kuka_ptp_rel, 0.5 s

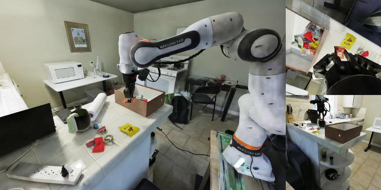R joints 20 17 -1 -90 -5 107 2, 622 198 169, 3 -6 -100, -32 95 -7, 34. Camera 262 676 471, 45 -79 -42, -86 -51 2

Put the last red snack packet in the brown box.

PTP_REL {A1 -4.26, A2 -2.27, A3 -3.01, A4 -2.62, A5 1.59, A6 0.53, A7 -3.83}
GRIP(0.0)
